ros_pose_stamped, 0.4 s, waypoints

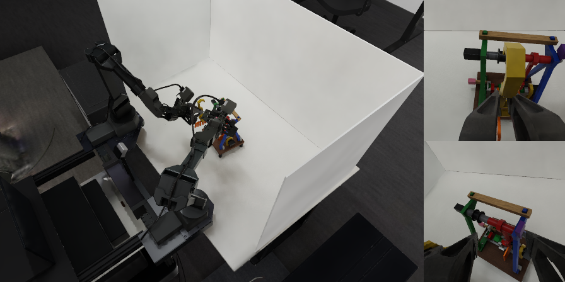R 307 -101 299, 71 48 -51, 39 -88 -27, 54. L 266 22 252, 86 -10 -50, -10 -99 3, 7. Camera -222 -696 1231, 36 46 -81, 79 -61 0
right_pose: {position: {x: 0.3069, y: -0.1006, z: 0.2987}, orientation: {x: -0.862, y: -0.118, z: -0.444, w: 0.215}}
right_gripper: {position: 0.0539}
left_pose: {position: {x: 0.2662, y: 0.0221, z: 0.2524}, orientation: {x: 0.864, y: -0.038, z: 0.501, w: 0.039}}
left_gripper: {position: 0.0071}

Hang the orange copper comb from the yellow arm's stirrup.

right_pose: {position: {x: 0.3151, y: -0.0918, z: 0.3006}, orientation: {x: -0.896, y: -0.266, z: -0.268, w: 0.232}}
right_gripper: {position: 0.0552}
left_pose: {position: {x: 0.2807, y: 0.0152, z: 0.1950}, orientation: {x: 0.865, y: -0.052, z: 0.498, w: 0.030}}
left_gripper: {position: 0.0000}
